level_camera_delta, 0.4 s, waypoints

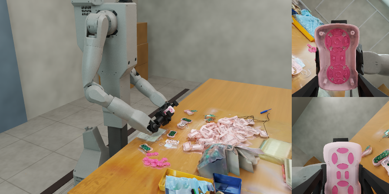R 154 724 1667, 55 -21 81, 64 73 -24, 54. L 142 744 1694, -16 -19 -97, -66 -71 25, 52. Base. Camera 885, 0 34 94, 100 0 0

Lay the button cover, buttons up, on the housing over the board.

R501498499500500500482 L501499501501500500493 B500500500
